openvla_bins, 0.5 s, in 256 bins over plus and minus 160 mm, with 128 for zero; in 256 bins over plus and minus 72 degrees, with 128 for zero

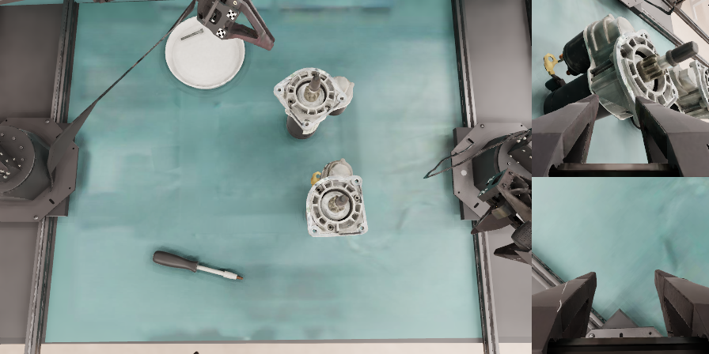R 330 94 597, -32 45 83, -70 -70 12, 39. L 3 -224 657, 84 48 26, -4 53 -85, 25. Camera 799, 2 -19 -98

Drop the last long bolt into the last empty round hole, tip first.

128 128 128 128 128 128 147 85 113 156 76 81 77 97
